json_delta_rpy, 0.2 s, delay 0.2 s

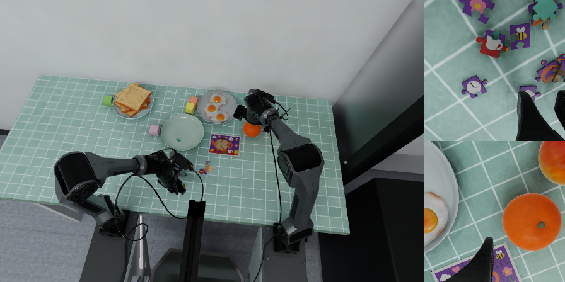R 404 -168 101, 23 -10 -97, -40 -92 0, 99. L 139 126 26, 0 0 -100, -55 -84 0, 26. Camera -153 -37 979, 46 3 -89, 9 -100 2

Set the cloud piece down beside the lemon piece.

{"right": {"grip": 1.00}, "left": {"position": {"x": 0.2, "y": 2.9, "z": -3.4}, "grip": 0.27}}
